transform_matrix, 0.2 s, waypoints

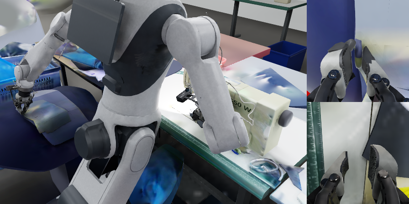R 261 -66 56, 21 46 -86, 96 5 26, 28. L -324 660 -30, -25 21 -94, 97 11 -23, 8. Camera -574 -773 796, 54 67 -52, 78 -63 0
right matrix: -0.164 0.965 0.206 0.261 0.884 0.051 0.464 -0.066 0.437 0.259 -0.861 0.056; gripper: 0.028
left matrix: -0.056 0.966 -0.254 -0.324 0.971 0.112 0.211 0.660 0.232 -0.235 -0.944 -0.030; gripper: 0.008

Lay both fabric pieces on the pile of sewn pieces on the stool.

right matrix: -0.164 0.964 0.207 0.261 0.884 0.050 0.464 -0.066 0.437 0.259 -0.861 0.056
left matrix: -0.056 0.965 -0.257 -0.331 0.972 0.112 0.208 0.658 0.230 -0.238 -0.944 -0.034; gripper: 0.000
